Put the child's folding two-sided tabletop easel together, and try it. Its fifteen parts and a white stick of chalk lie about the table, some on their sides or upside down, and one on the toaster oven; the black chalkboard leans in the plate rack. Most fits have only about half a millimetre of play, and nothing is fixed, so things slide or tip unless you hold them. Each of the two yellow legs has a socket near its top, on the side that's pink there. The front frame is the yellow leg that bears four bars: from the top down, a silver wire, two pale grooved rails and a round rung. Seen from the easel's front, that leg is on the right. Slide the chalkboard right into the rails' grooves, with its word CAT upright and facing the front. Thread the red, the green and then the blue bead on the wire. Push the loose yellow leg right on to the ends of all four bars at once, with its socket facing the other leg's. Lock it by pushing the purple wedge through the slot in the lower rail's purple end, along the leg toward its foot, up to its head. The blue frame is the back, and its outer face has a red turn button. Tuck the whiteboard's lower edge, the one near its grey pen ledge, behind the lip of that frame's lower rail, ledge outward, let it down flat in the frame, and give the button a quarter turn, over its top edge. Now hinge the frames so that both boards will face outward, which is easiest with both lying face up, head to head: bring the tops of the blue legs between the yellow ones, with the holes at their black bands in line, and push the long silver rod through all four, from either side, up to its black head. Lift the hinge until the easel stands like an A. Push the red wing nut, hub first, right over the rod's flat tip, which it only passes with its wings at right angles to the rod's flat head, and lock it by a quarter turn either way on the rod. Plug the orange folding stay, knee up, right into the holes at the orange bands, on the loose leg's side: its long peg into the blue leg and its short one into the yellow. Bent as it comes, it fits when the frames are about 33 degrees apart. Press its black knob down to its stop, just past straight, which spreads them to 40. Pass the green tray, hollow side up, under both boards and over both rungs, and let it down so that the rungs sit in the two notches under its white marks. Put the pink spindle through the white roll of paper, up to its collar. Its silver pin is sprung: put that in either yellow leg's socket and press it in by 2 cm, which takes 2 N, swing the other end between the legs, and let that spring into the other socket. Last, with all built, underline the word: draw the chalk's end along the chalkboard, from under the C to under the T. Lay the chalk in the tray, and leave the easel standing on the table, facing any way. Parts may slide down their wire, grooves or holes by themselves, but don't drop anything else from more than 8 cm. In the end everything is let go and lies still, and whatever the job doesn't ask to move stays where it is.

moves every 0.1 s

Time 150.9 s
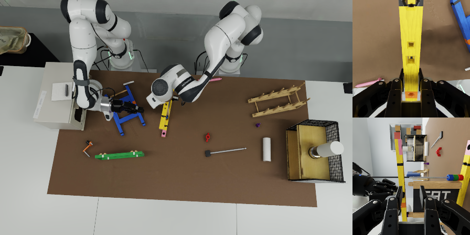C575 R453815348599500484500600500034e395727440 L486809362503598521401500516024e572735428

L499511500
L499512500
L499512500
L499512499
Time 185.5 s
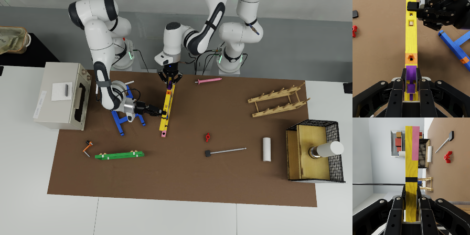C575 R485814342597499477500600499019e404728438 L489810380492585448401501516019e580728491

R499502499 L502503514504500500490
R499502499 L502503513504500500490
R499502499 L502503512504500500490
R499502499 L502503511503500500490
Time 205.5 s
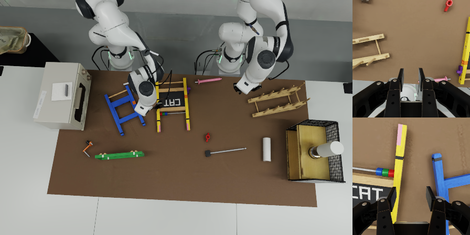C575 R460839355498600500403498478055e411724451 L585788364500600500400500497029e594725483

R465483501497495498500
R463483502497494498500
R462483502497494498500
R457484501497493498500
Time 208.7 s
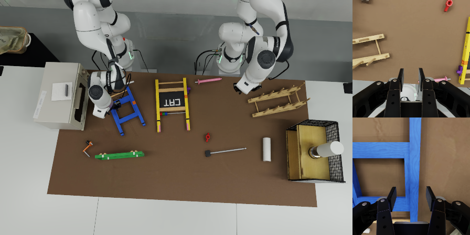C575 R401852357499600502410500457055e397722455 L585788364500600500400500497029e594725483

R500490494497499499500
R500491496
R500492498
R500495499
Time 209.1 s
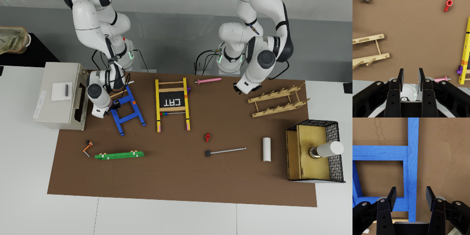C575 R400849355500600500410500456055e397722457 L585788364500600500400500497029e594725483

R501498500
hold
R501501502
R501502502
R500502502
R500502502
R500502502
R499502502
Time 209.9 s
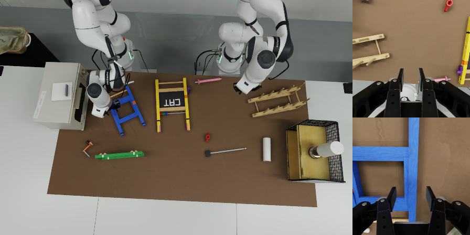C575 R401849355500600500410500456055e397722457 L585788364500600500400500497029e594725483

R499501502
hold
hold
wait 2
R500510500
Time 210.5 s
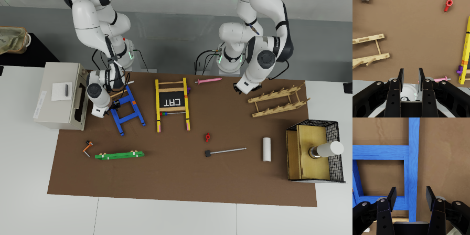C575 R400849356500600500410500456055e397722457 L585788364500600500400500497029e594725483

R500518500
R500523499
R501523497
R501520495
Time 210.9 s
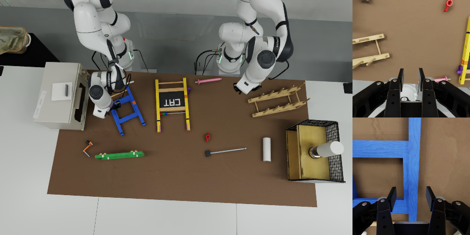C575 R400855357499600502410500456055e398723454 L585788364500600500400500497029e594725483

R502517495
R503514494
R503512495498501498500
R503511495498501498500
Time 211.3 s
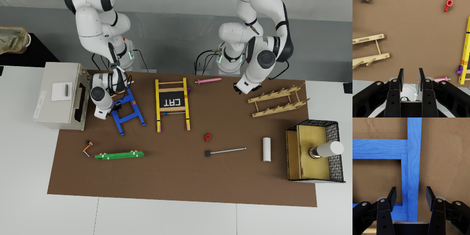C575 R400858357498600502410499456055e399723451 L585788364500600500400500497029e594725483

R503511495498501498500
R503509495498501498500
R503506495498501498500
R503504495498500498500
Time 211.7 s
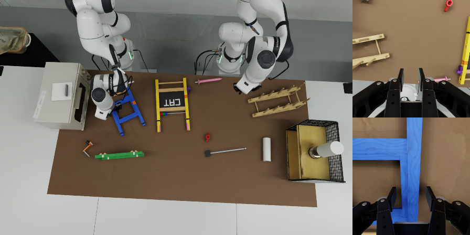C575 R400861357498600503410499456055e400724449 L585788364500600500400500497029e594725483

R504502495497500497500
R504501494497501497500
R503501495497501498500
R502501497
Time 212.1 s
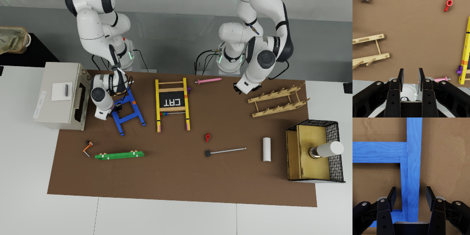C575 R400861356499600501410499456055e400724449 L585788364500600500400500497029e594725483

R501501498499500499460
R501501499500500499460
R501501499500500499460
R500500499500500500461
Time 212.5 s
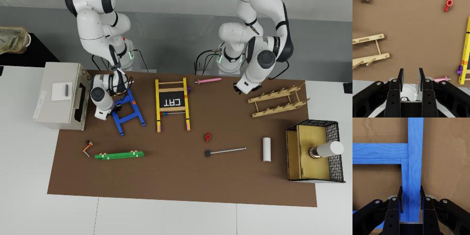C575 R401861356500600500410500456029e400724449 L585788364500600500400500497029e594725483

R500500499500500500471
R500500499500500500471
R500500499500500500471
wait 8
R500488499 L485494499506497503517
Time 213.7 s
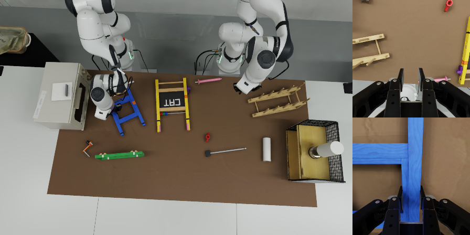C575 R401861356500600500410500456029e400724449 L585788364500600500400500497029e594724482

R500476499 L471489497511494506517
R500475500 L471488497511494506516
R500464501 L465484493515493507500
R499456502500500500490 L460482492517492508500
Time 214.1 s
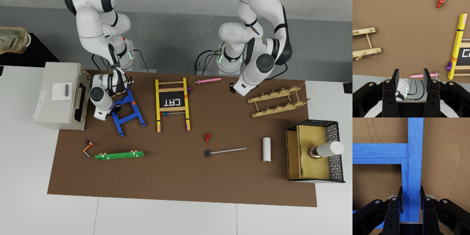C575 R401858354501600499410500456029e400724450 L578786364495600506400496493046e593724478

R499456503 L461482492517492508500
R499450500499499499490 L461482490517492508500
R500447497498499498490 L462482491517492508500
R500444494498498497490 L461481492518492508500
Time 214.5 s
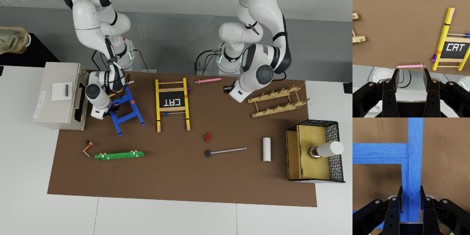C575 R402847352503600498410502456029e397722456 L568783363486597519402489484046e592723467

R499454497498498497490 L469484493514494506500
R500454496498498497490 L468483492514494505500
R502453495498498496490 L466482493515494506500
R504448493498498495490 L462480494516494507500
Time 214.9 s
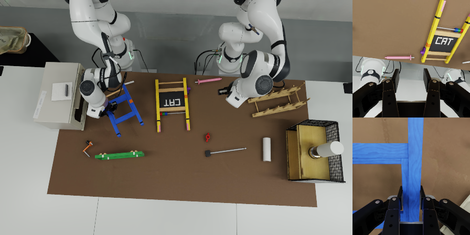C575 R402834347506600493412502453029e395722461 L558779362476592530405484474046e591723457

R504456496499498495490 L469483494514495505500
R504455495499498495490 L469484493514495505500
R505454494498498495490 L466482493515494505500
R506449491498498494490 L462480493516494506500
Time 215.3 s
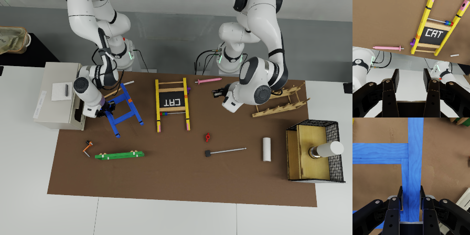C575 R404823343511599490413505451029e394721464 L549775360468586539408481466046e590724449

R505457494498498495490 L470483494513496505500
R506456493498498495490 L470484493513496505500
R507455492498497495490 L468483494514495505500
R508451490498497494490 L465481494516494506500
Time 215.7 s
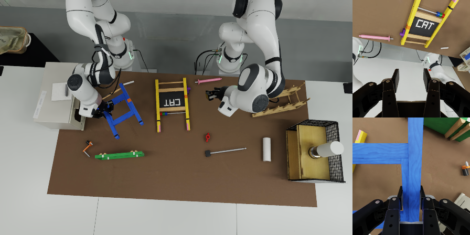C575 R406813339515598487414507449029e393721464 L541772359461580545411479460046e590726442

R507458493498498495490 L471484495513496504500
R508458492498498495490 L471485494513496504500
R510457490497497495490 L469483494514496505500
R513454487497497494490 L465481495515495506500
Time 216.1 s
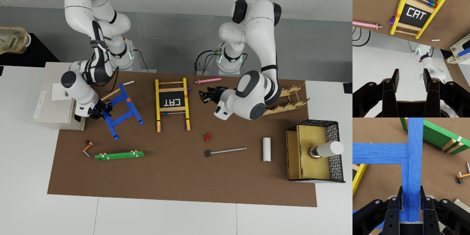C575 R408801334521596482416509447029e393721464 L531768358451571551416478450046e589728435

R511461490498497495490 L472485495513497504500
R513462488498497495490 L472485495513497504500
R515462485497497494490 L469484495514496505500
R517459481496497493490 L465482495515496506500
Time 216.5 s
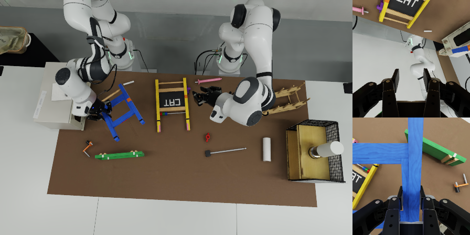C575 R412791329527594478418510444029e394721464 L523764357445562555420479444046e588730431

R514466485498497495490 L472485496513497504500
R515466484497497495490 L471485496513497504500
R517464482496496494490 L469484496513497505500
R520461479495496493490 L465482495514496506500
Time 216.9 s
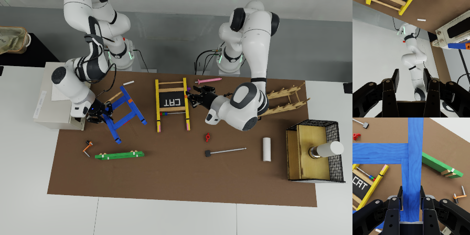C575 R418781322534590473421512441029e395722461 L514760356437550559425482436046e587732427

R516467484497497494490 L471486495511497505500
R518466484496497494490 L469487493512496505500
R520465484494496492490 L467486492512495505500
R524460482492495491490 L462484491514494506500
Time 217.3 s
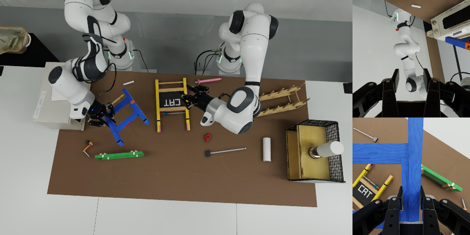C575 R423774317540586469423514438029e396722458 L507756355432540561429484431046e587733425

R518467486494496493490 L469488493511496504500
R517466489491496492490 L465488493512495505500
R519465492488496490490 L460485493514494507500
R518466495488496490490 L461485493514494507500
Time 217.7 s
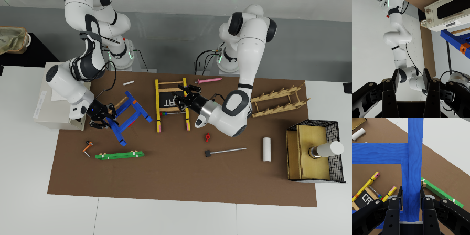C575 R430764312551578462428514432029e397722457 L496751353425527560435488425046e585735422

R518466507486495488490 L459486494515493507500
R518465518483494486490 L458485494516493507500
R515468535481494484490 L469489496513495505500
R512473549480494483490 L480494499508497503500
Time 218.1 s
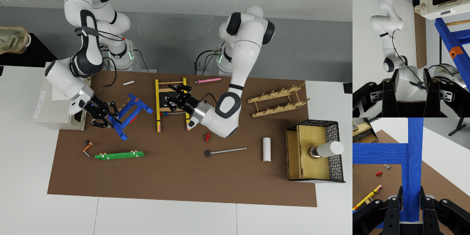C575 R435755312562563453433510426029e394722463 L486748351420514558441494419046e583735422

R509479561480494482490 L490497499505499501500
R509484568480494482490 L495498499
R507490559485495487490 L496498499
R513491556484495487490 L496498499
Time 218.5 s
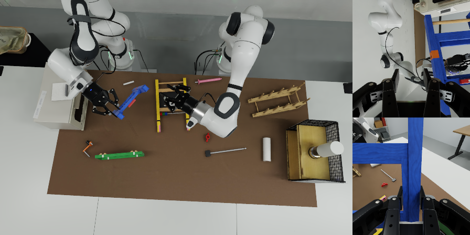C575 R436751324571543445438504422029e386722478 L485747351419512558442496419046e583736422

R519490552482495486490 L496499499
R531490537483496486490 L496500499
R535492525487496488490 L497500499
R536493514490496491490
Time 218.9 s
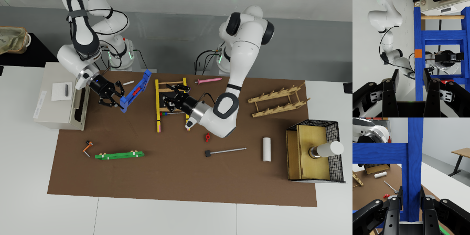C575 R444750332577525441439498420029e378725485 L484747351419511558442497419046e583736422

R530492507492497493490
R524492501495497494490
R519491498497498496490
R515491496498498496490
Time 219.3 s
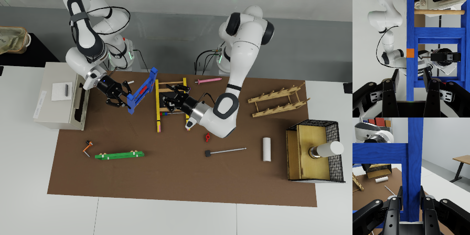C575 R451750333578520441440496420029e377725483 L484747351419511558442497419046e583736422

R513489494498499497490
R512488493498499497490
R512487493498499497490
R512487493498498497490
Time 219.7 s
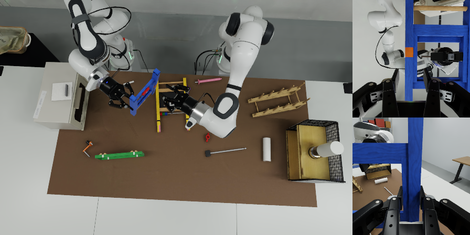C575 R454751331578519441440495420029e378724481 L484747351419511558442497419046e583736421

R512487493499498497490
R510487495499498497490
R508487497499498497490
R506487499499498497490
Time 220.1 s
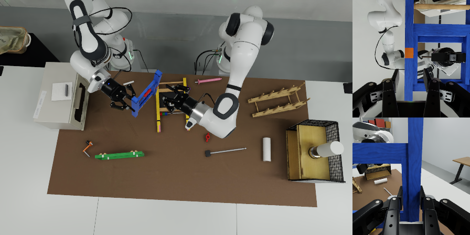C575 R455751329578519441440495420029e380723479 L484747351419511558442497419046e583736421

R504487500499498497490
R504487501499498497490
R504487501499498497490
R504488502499498497490
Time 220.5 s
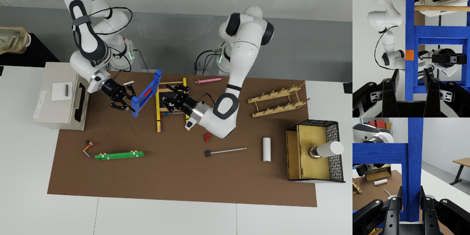C575 R456749329579517441441495420029e379723478 L484747351419511558442497419046e583736421

R503492502
R502495503
R501497503
R500499503
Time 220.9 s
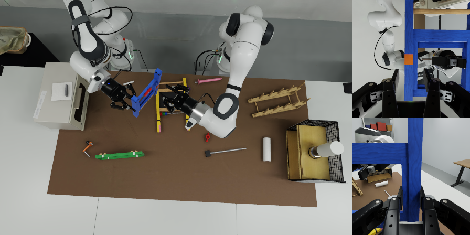C575 R456747329580516441441496419029e379724478 L484747351419511558442497419046e583736421

R500499503
R500500502
R500501502
R500502501
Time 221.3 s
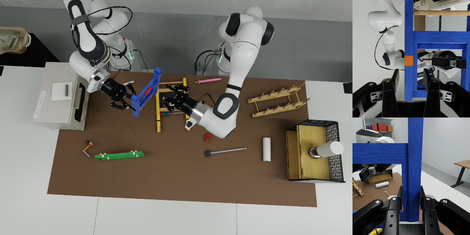C575 R456747329580515442442496419029e378724478 L484747351419511558442497419046e583736421

R500502501
R500502501
R500502501
R500502501
R499502501
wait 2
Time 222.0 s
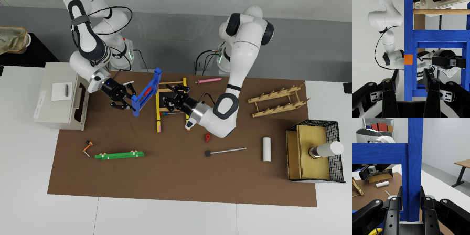C575 R457747329580516442442496419029e378724478 L484747351419511558441497419046e583736421

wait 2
L492502507
L485504512
L482504514499499501500
L480505515
L481505513499497501500
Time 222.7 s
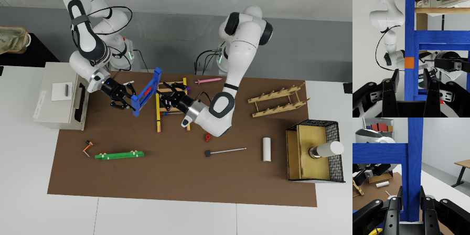C575 R456747329580516442442496419029e378724478 L480747354421511560440497420046e582736422

L483504511499497501500
L486503509499496501500
L488503507499496502500
L488503507498496502500
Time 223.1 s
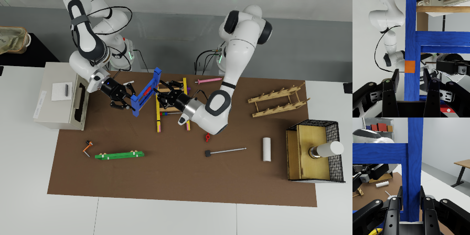C575 R456747329580516442442496419029e378724478 L477748357421511560439498420046e581735423

L488502507498496502500
L487502507498496502500
L488501506499496502500
L491501505499496502500
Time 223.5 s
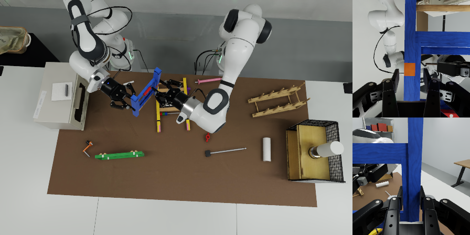C575 R456747329580516442442496419029e378724478 L475749358421512560440498420046e580735424

L493501503499496502500
L494501502499496502500
L494501501499496502500
L494501501499496502500
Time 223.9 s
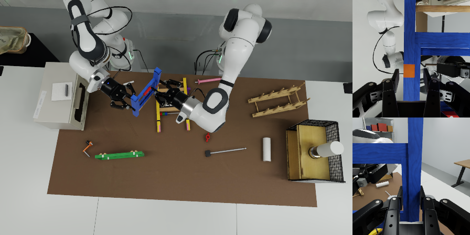C575 R456747329580516442442496419029e378724478 L474749358420512559440497420046e580734425

L496500502499497502500
L498499502
hold
hold
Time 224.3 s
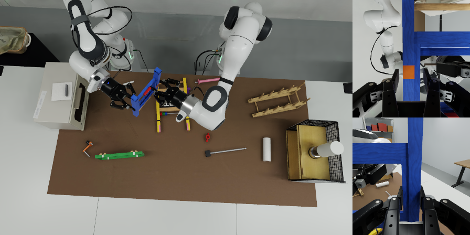C575 R456747329580516442442496419029e378724478 L473749359419511557442496419046e581733426

hold
hold
hold
L500500499500501500460
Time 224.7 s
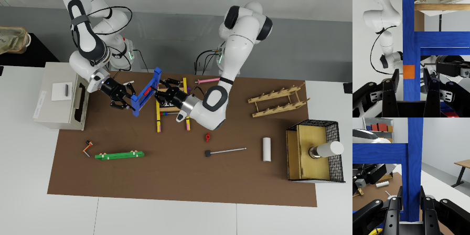C575 R456747329580516442442496419029e378724478 L473749359418511557443496418046e581733427

L500500499500501500460
L499500500500501500460
L500500500500501500471
L500500500500501500472
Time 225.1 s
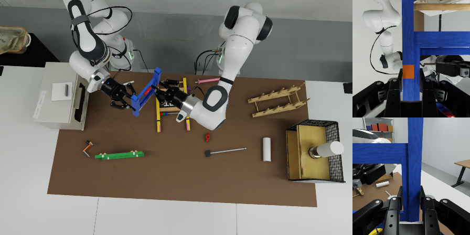C575 R456747330580516442442496419029e378724478 L473749359418511557443496418029e581733427

L500500500500501500472
hold
hold
hold
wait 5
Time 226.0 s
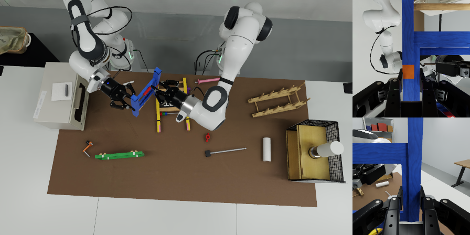C575 R456747329580516442442496419029e378724478 L473749359418511557443496418029e581733426

R501500500500500500514
R502500500500500500514
R502500500500500500514
R501500500500500500509
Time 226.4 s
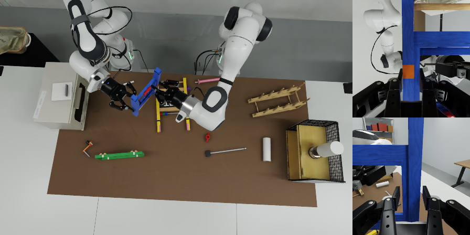C575 R456747330580516442442496419043e378724478 L473749359419511557442496419029e581733426

hold
L500498499
hold
hold
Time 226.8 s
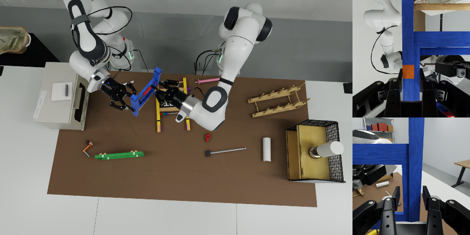C575 R456747330580516442442496419043e378724478 L473749359419511558442496419029e581734426

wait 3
R492499505
R485498510
R481497514
R483498515
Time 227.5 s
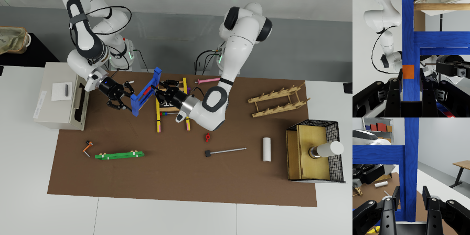C575 R453746330579515441441495420043e377724480 L473749359419511558442495419029e581734426

R486500517
R489501517
R490503516
R491503516
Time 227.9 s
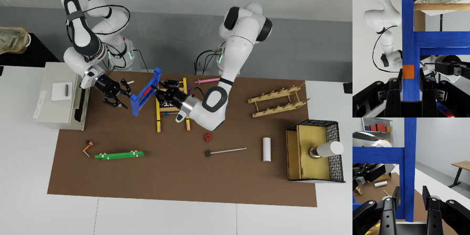C575 R450745332579515440440495420043e375725483 L473749359419511558442496419029e581734426

R492503515
R493502515
R493502515
R495502514
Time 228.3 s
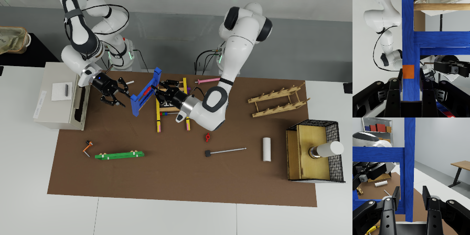C575 R447745334579515440440495420043e374726485 L473749359419511558442496419029e581734426

R498503512
R500504511
R502504509
R502504508
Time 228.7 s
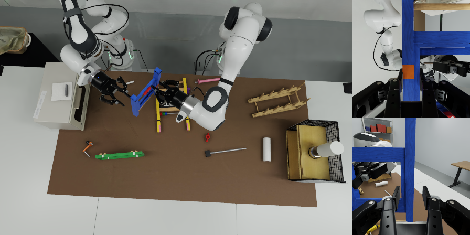C575 R446744335579515441441495420043e373727486 L473749359419511557442496419029e581734426

R502504508
R501503507
R500502505
R499501503
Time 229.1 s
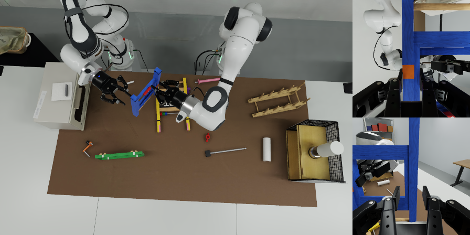C575 R446745337580516442442496419043e373727487 L473749359419511557442496419029e581734426

hold
hold
hold
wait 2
R492504503506505502500 L505512492494499498490
